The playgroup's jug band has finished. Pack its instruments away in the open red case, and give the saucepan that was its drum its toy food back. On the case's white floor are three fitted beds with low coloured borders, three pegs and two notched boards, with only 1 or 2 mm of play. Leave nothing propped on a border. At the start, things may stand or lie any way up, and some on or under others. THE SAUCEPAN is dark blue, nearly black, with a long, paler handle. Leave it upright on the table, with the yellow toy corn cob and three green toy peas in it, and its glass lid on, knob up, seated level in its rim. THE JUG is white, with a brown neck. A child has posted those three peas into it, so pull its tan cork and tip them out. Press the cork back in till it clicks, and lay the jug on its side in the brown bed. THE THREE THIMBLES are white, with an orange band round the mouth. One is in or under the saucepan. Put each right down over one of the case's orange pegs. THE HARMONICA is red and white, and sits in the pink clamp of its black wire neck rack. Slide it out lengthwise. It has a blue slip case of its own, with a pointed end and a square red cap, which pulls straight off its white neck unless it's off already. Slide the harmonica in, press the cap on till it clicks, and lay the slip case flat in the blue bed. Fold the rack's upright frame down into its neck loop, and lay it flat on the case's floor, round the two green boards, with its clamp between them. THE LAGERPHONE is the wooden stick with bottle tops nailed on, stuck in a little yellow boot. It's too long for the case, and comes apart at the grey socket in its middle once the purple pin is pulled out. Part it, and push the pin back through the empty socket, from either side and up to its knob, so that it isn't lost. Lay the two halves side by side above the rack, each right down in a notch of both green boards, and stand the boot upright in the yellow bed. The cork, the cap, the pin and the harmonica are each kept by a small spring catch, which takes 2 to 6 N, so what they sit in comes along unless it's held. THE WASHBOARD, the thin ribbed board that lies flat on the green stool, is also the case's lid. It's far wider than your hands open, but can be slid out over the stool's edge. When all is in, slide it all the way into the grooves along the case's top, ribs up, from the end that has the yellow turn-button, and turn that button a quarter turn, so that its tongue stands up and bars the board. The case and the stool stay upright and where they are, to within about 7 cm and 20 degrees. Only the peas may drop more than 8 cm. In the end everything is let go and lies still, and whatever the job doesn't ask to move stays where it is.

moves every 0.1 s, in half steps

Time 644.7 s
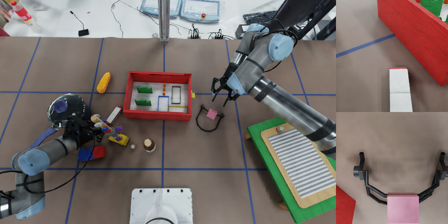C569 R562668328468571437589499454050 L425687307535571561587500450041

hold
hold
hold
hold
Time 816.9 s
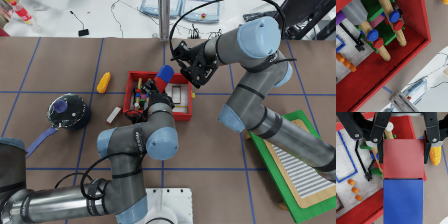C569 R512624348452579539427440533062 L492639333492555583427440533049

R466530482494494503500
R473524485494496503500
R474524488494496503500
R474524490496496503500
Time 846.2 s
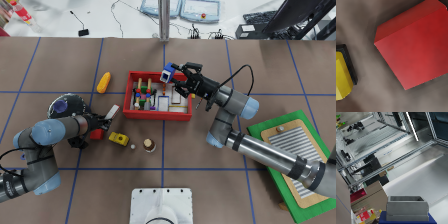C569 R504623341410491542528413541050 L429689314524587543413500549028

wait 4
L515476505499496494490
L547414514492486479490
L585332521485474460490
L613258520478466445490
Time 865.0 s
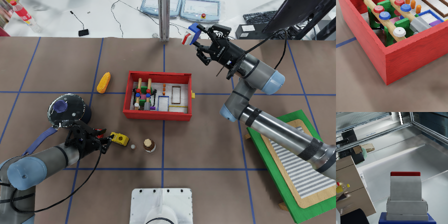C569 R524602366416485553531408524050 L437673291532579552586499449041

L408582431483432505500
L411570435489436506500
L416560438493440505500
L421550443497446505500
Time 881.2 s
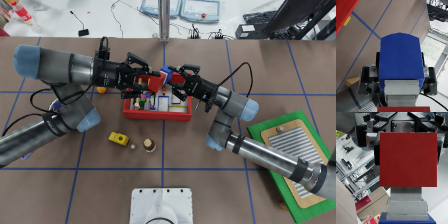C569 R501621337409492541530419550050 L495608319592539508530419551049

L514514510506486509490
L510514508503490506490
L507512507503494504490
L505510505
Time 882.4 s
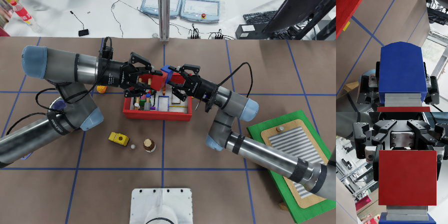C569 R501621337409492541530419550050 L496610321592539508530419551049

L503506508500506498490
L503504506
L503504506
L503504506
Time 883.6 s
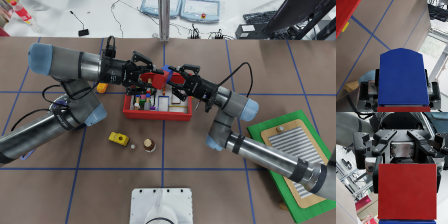C569 R501621337409492541530419550050 L497612323592538506530419551049

L503504506
L501504504
hold
hold
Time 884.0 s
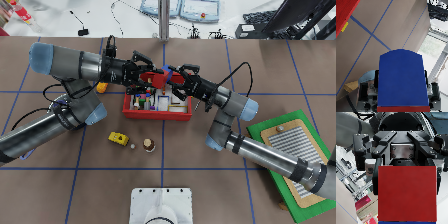C569 R501621337409492541530419550050 L497612324592538506530419550049

hold
hold
L500502502500498500514
L500502502500498500513
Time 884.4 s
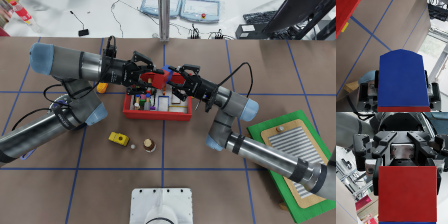C569 R501621337409492541530419550050 L497612324592538506530419550049

L500500502500498500513
L498500502500498500513
L492498499500500500513
L483494497
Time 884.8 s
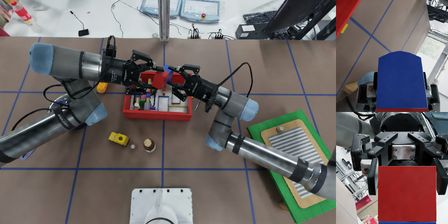C569 R501621337409492541530419550050 L497612324592538507530419550063

L477492496
L473490497
L473490499
L475490498
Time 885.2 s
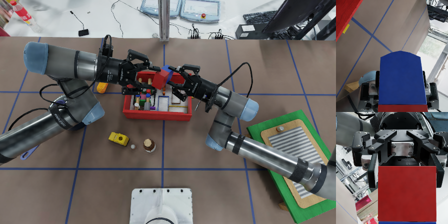C569 R501621337409492541530419550050 L494611324592538506530419550063

L479492498
L481492497
L482492499
L484492499
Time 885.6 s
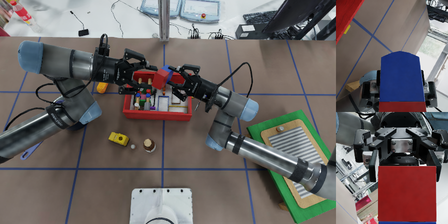C569 R501621337409492541530419550050 L492611323592538506530419550063

L484492499
L486494499
L486494499
L487494498
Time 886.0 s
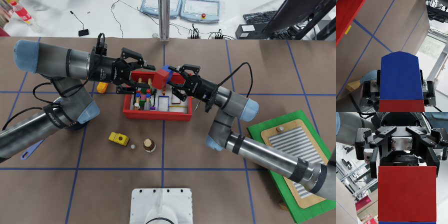C569 R501621337409492541530419550050 L490610323592538506530419550063

L487496498
L490496500
L490496500
L490496500
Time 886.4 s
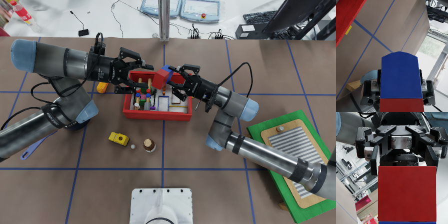C569 R501621337409492541530419550050 L489609323592538506530419550063

L490496500
L489496498
L491496497
L491496497
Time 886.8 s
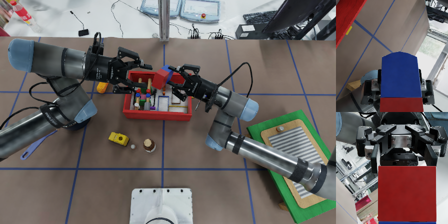C569 R501621337409492541530419550050 L488609323592538506530419550063

L492496499
L492496499
L492496499
L492498499
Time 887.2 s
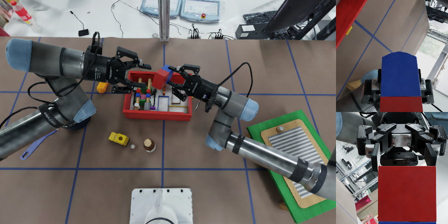C569 R501621337409492541530419550050 L487609323592538506530419550063

L494498499
L496498499
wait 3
L496506489501500504500
L488522457502500512500
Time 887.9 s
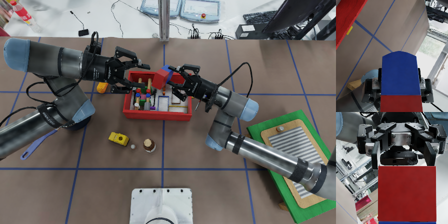C569 R501621337409492541530419550050 L486608323592539506530419550063

L477542419506502523500
L464558380508506533500
L455560362511510537500
L455550374508510535500
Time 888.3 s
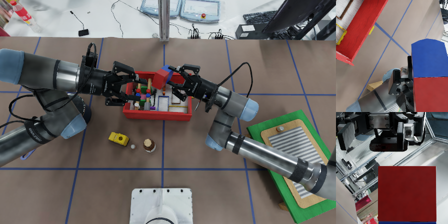C569 R501621337409492541530419550050 L483613313588547506539421548063

L465534407507508525500
L477522441505506515500
L488512468501504508500
L497508484
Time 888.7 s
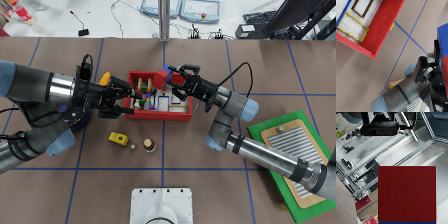C569 R501621337409492541530419550050 L479617303583556505548424544063

L501504492
L501504496
L501502496
hold
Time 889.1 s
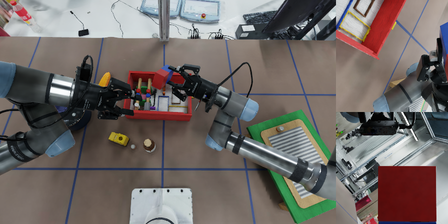C569 R501621337409492541530419550050 L479617302583556504549425544063

hold
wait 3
L500504502502500502500
L502514502505500505500
L502532500508502513500
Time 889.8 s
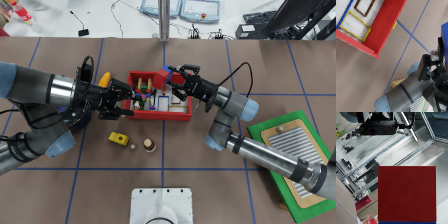C569 R501621337409492541530419550050 L479618302582557505549425544063

L502554498514504522500
L497576492518508531500
L490598488523512541500
L480618479525520550500
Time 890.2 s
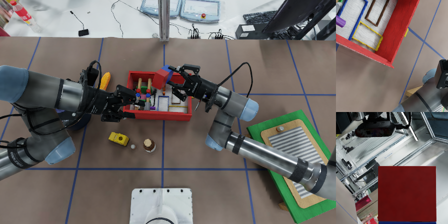C569 R501621337409492541530419550050 L479626301575565507559428537063

L468632469529526558500
L452642458528534566500
L436648446529542572500
L418646437525550575500
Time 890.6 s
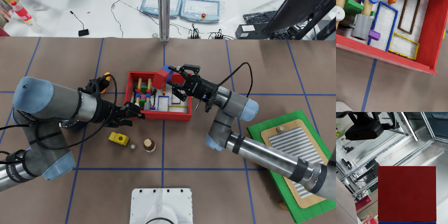C569 R501621337409492541530419550050 L476640297560580507577440523063

L402640428522556577500
L391628422518560576500
L382614419513564573500
L380596420508564570500
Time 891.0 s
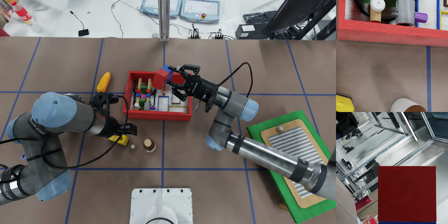C569 R501621337409492541530419550050 L463659288530595504595470496063

L383578423503560562500
L392562432502554555500
L409546443498546545500
L432530459498534533500
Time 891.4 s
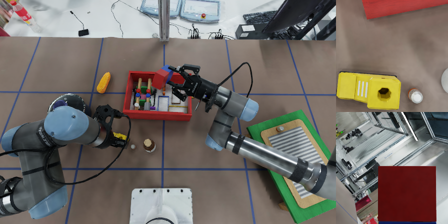C569 R501621337409492541530419550050 L450667279507600500596493473063

L455518474498522521500
L473510486500512512500
L484504493499506506500
L491502497
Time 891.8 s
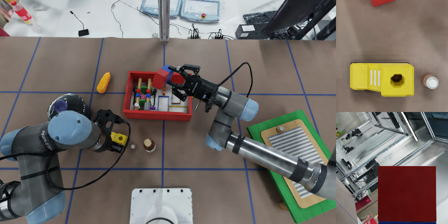C569 R501621337409492541530419550050 L446669277500600500594499467063

L496500499
hold
hold
hold
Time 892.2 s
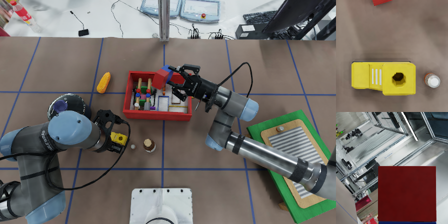C569 R501621337409492541530419550050 L445669277500600499594500466063

hold
L504506511
L508514521
L510520531
L513524538
L513526540
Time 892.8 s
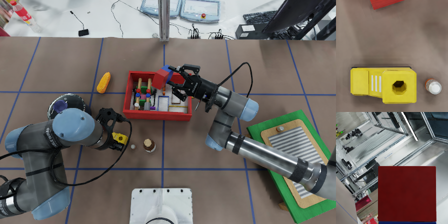C569 R501621337409492541530419550050 L446671279500600499594500466063

L513528540
L513530540
L511530539
L511528537
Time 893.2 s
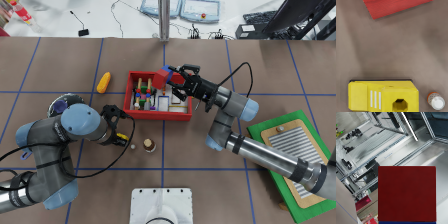C569 R501621337409492541530419550050 L448674284500600499594500466063

L510526533
L509520527
L505522519
L505522515
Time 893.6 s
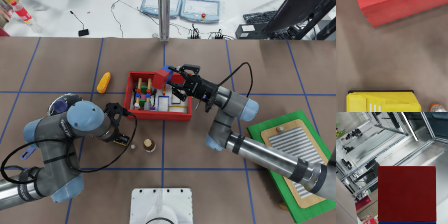C569 R501621337409492541530419550050 L449677286500600499594500466063

L504524511
L504524509
L504524509
L501522508
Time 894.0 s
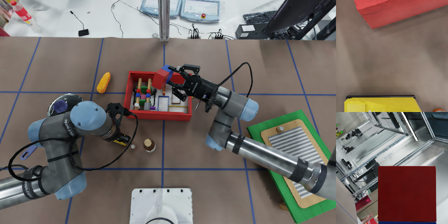C569 R501621337409492541530419550050 L449680288500600499594500466063

L501518506
L501518504
L503516504
L502516502
